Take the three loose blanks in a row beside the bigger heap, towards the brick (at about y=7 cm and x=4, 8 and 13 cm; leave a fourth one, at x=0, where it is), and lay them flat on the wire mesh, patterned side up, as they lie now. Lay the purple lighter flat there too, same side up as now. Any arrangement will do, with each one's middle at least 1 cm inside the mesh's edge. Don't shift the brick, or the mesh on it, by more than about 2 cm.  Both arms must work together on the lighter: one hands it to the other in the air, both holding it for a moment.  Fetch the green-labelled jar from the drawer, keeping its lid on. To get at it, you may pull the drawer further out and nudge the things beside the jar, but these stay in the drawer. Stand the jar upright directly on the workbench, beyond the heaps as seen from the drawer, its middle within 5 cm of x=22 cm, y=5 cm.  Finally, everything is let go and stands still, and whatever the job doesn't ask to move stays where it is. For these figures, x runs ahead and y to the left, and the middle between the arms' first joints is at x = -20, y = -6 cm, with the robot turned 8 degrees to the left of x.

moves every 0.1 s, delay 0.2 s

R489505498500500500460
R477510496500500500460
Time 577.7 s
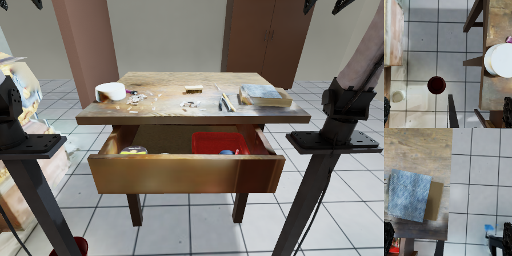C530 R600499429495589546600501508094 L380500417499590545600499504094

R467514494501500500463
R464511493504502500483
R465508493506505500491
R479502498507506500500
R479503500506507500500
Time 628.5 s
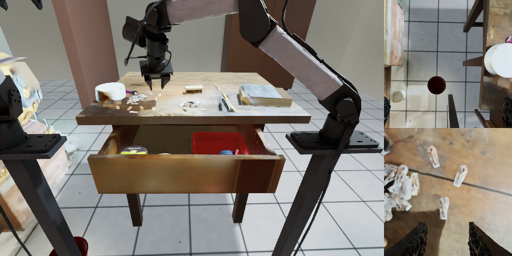C530 R469562426488590542596501527038 L380500417499590545600499504094

R495515505
R497514505
R497514505
R498515504
R498516505
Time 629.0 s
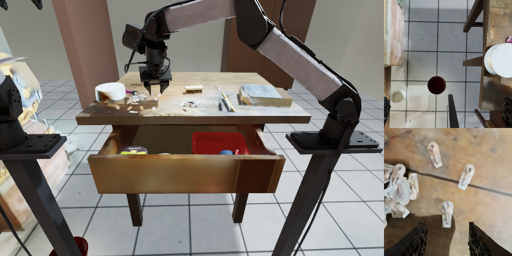C530 R468566427487590542596501527038 L380500417499590545600499504094

R498516505
R498514504
R499511504
R500508504
R500507504
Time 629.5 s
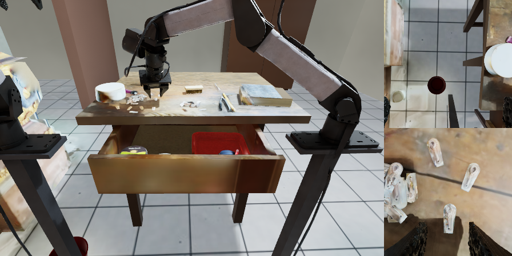C530 R467569427487590542596501527038 L380500417499590545600499504094

R500507504
R500507504
R500507504
R500507504
R500507504
R500507504
R501506503
R501505503
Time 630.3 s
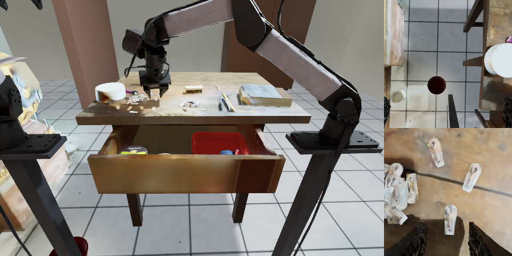C530 R467569427487589543596502527038 L380500417499590545600499504094

R501503503
R500501503
R500501503
R500501503
R500501503
R500501503
R500501503
R500501503
R500501502
hold
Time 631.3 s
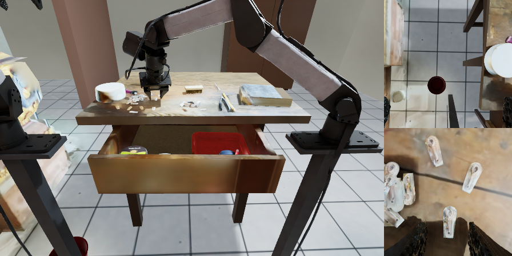C530 R468571428487590542596501527038 L380500417499590545600499504094

hold
hold
hold
hold
hold
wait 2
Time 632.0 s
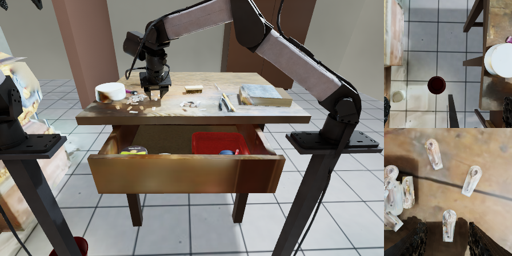C530 R467571428487589543596501527038 L380500417499590545600499504094

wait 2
R500500500500500500495
R500499500500500500495
R500499500500500500492
R500500500500500500492
R500500500500500500492
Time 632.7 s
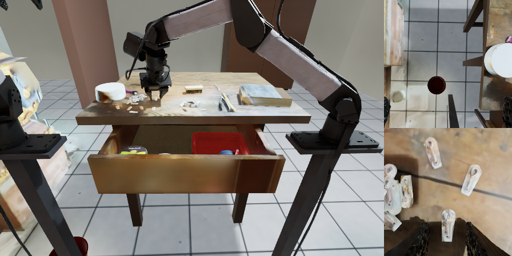C530 R468571428487590543596501527032 L380500417499590545600499504094

R500500500500500500492
R500500500500500500492
R500500500500500500492
R500500500500500500492
R500500500500500500493
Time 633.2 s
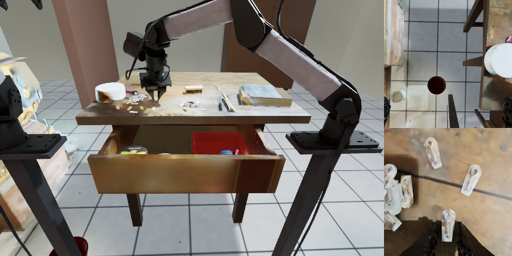C530 R468571428487590543596501527015 L380500417499590545600499504094

R500500500500500500494
R500500500500500500495
R500499500500500500495
R500500500500500500495
R500500500500500500495
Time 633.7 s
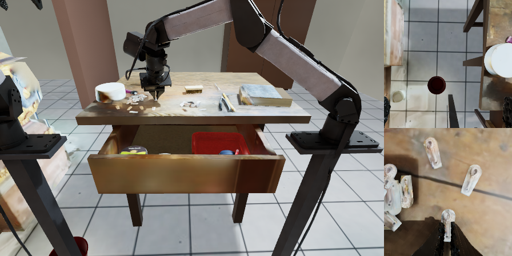C530 R468571428487590543596501527008 L380500417499590545600499504094

R500500500500500500506
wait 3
R500490499
R500480499
R501460495
R502441491
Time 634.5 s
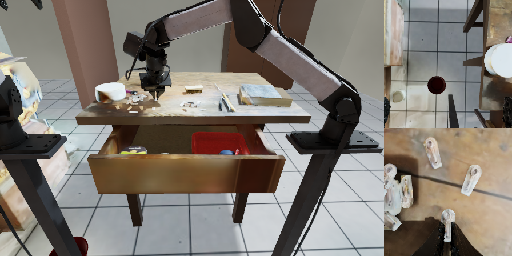C530 R468571428487590543596501527008 L380500417499590545600499504094

R513438488
R526443485
R543459489498501496500
R548461495
R546463499
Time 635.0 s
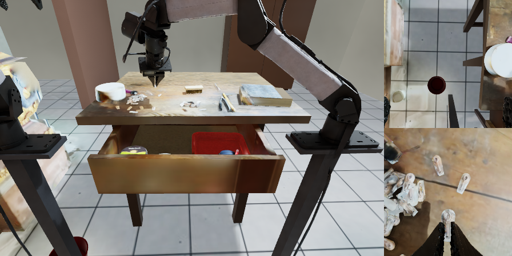C530 R472558426489590542596499527008 L380500417499590545600499504094

R538465509503501507500
R534470511503500509500
R532474510503499509500
R519475506503498509500
R518474506503498509500
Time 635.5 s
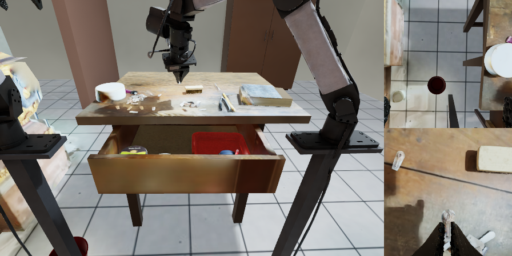C530 R494555427495591540597494525008 L380500417499590545600499504094

R521475506503498509500
R532477506502498507500
R523475507502499508500
R521475507503498508500
R523478506503498508500
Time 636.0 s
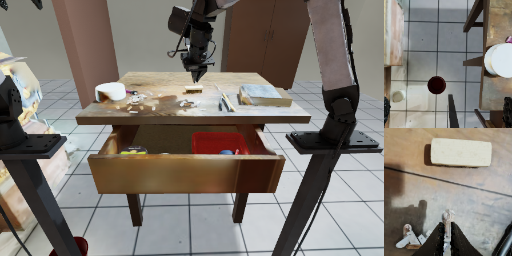C530 R508554429495591541597495524008 L380500417499590545600499504094

R533480505502498507500
R523479506502498507500
R522477507503498508500
R523480506503497507500
R532483505502497506500
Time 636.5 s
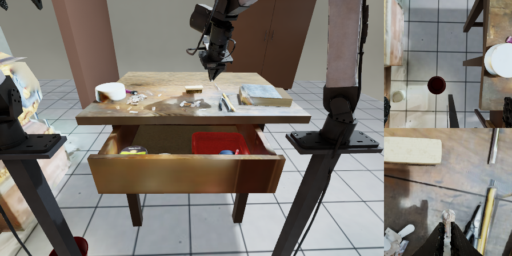C530 R521553432493591541597497523008 L380500417499590545600499504094

R523481506503498507500
R522481506503497507500
R523482505503496507500
R531483505503496506500
R523482506503497506500
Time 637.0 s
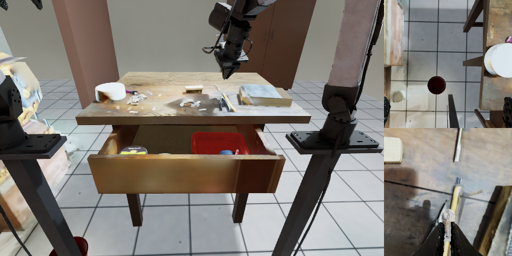C530 R535553434493591540597497523008 L380500417499590545600499504094

R521482506504496506500
R523484506504496506500
R532486506503496506500
R523484506504497506500
R520483506504496506500
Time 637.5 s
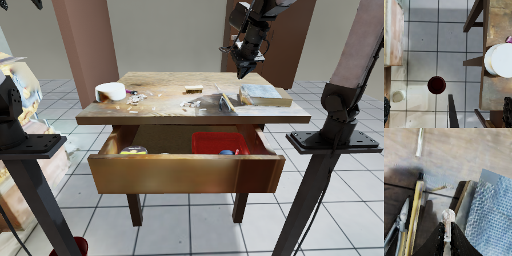C530 R551553436493592539598498522008 L380500417499590545600499504094

R522484506504495506500
R528485506504495506500
R530490507504496505500
R521493506505495505500
R509493504505494505500
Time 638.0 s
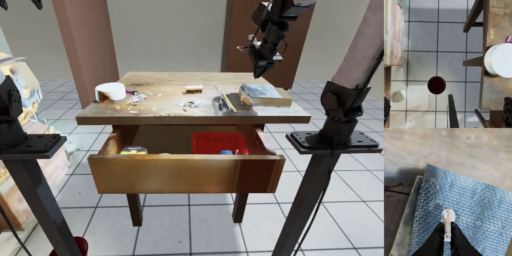C530 R566553439493592539598499520008 L380500417499590545600499504094

R499496504505494505500
R493496505506495506500
R491498505506496506500
R492495505506497505500
R492494506506498505500
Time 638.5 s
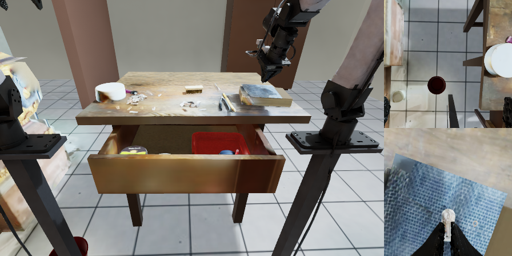C530 R571557438491592538597500523008 L380500417499590545600499504094

R492495506505498505500
R493497505504498505500
R493497505504498504500
R493499505504498504500
R493501504503499504500
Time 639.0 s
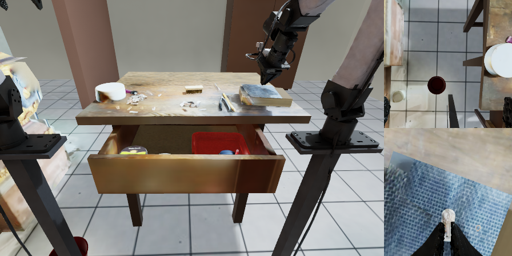C530 R571559439490591540597500524008 L380500417499590545600499504094

R493500504503499504500
R493497504502499504500
R493494504503499504500
R493494504502499504518
R493494504502499504518
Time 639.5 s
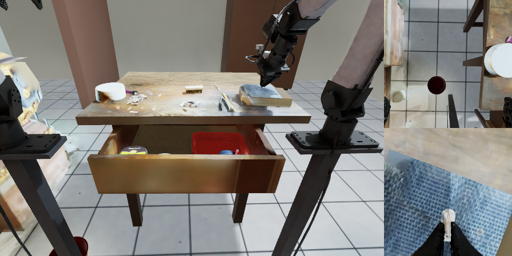C530 R571561439490591541597500524008 L380500417499590545600499504094

R493494503502499504512
R493494503502499504500
R493494503502499504500
R493494503502499504500
R493494503502499504500
R494494503502499504500
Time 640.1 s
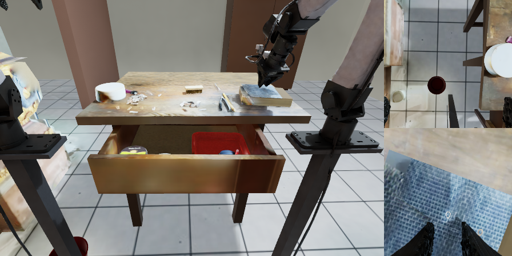C530 R570561439490591541597500524026 L380500417499590545600499504094

R495495503502499503500
R497495502
R498495502
R498496502
R499496502
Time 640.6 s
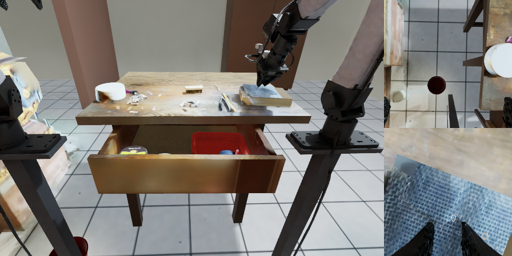C530 R569560439487590541597502525026 L380500417499590545600499504094

R499496501
R499496501
R499496501
R499496501
R499496501
R499496501
R499496501
R499496501
R500484499
R500473496
R490464493502501500512
R479460490502501500512
R468473489500502500507
R463488488499504498500
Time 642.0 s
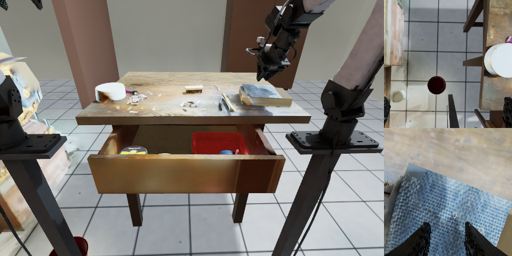C530 R564550439483587546596504527037 L380500417499590545600499504094

R464498490498506497500
R480502495498507497500
R480504499498508496500
R476504499499508496500
R465503499500507496500
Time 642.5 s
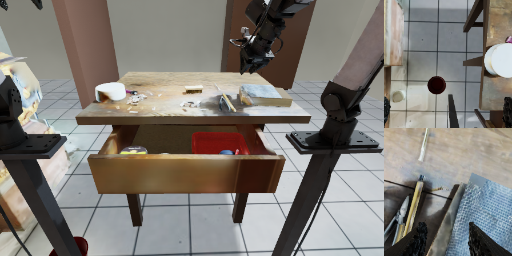C530 R551548435482587545596506528038 L380500417499590545600499504094

R474503498500505497500
R477502500501507496500
R474502501501507496500
R463503501502506496500
R473504499501505496500
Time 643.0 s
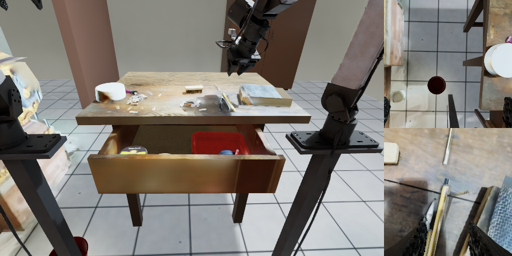C530 R537548434482587546596506526038 L380500417499590545600499504094

R477505500501507496500
R474504501501507496500
R465504499502506496500
R474505498501505495500
R477506498501506494500
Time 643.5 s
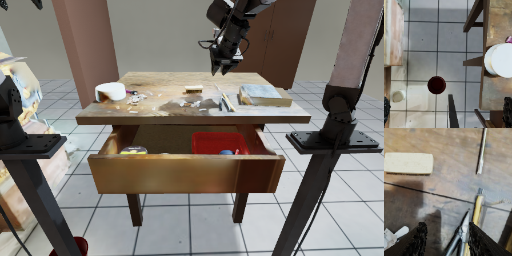C530 R521549433481586547596507526038 L380500417499590545600499504094

R476507499501507494500
R467507498502506494500
R477508496501505494500
R478509497502505494500
R477509498502506493500
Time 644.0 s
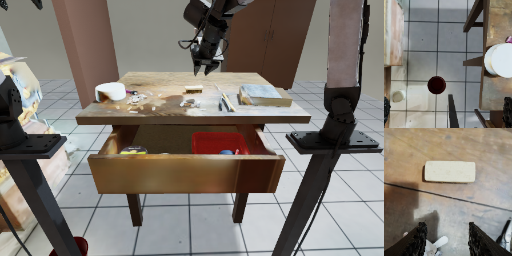C530 R505549431481585548597507525038 L380500417499590545600499504094

R467509498502505493500
R477510496502504493500
R479511495502505493500
R479511496502506492500
R469511498502505493500
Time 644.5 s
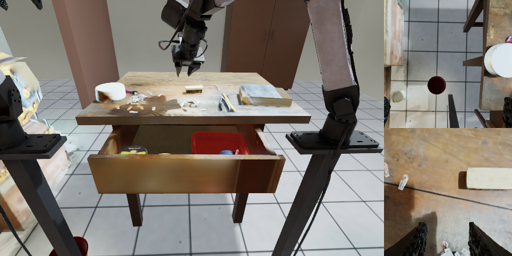C530 R493549430481585549597508524038 L380500417499590545600499504094

R469515498502505493500
R477518499502505492500
R486518502502505491500
R492519504501504490500
R496519506501504491500
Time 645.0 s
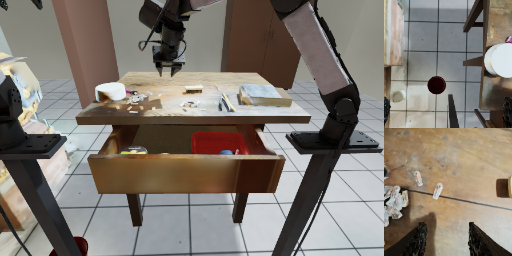C530 R476550430480584551597509522038 L380500417499590545600499504094

R498519505501503491500
R503519503501503491500
R505518504502503491500
R505518504502503491500
R504518506502503492500
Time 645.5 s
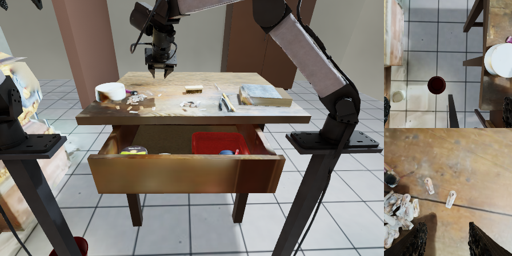C530 R471552432482584551597508521038 L380500417499590545600499504094

R504518506502503492500
R506519506501503491500
R505519507501503492500
R507518506502503492500
R509518503501502491500
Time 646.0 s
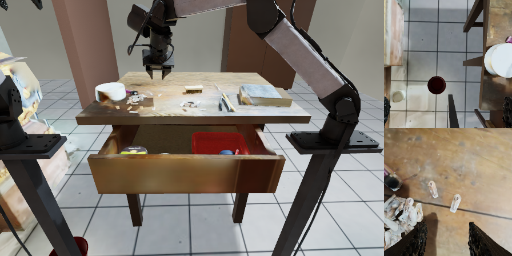C530 R469553434481584551597509521038 L380500417499590545600499504094

R510517502501502491500
R510516502502502491500
R510516502502502492500
R510516502502502492500
R510516502502502492500
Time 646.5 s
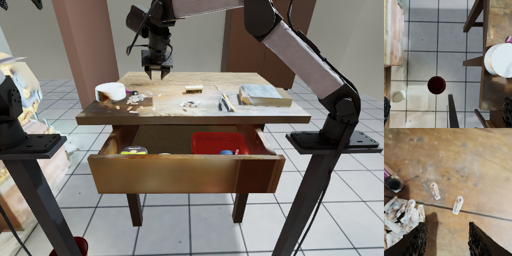C530 R468553434482584551597508521038 L380500417499590545600499504094

R510516502502502492500
R510516502502502492500
R510517502501502492500
R509515501500502493500
R506509500500501495500
R503501500
R501497501
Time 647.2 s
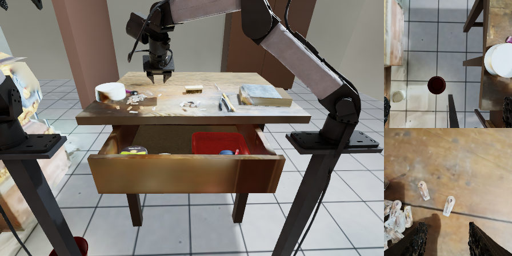C530 R471558435488585552598501520038 L380500417499590545600499504094

R500497501
R500497501
R500497501
R500497501
R499497501
R499497500
R499497501
R500497501
R499501504
R498505506
R497511509
R495515512
R494514513
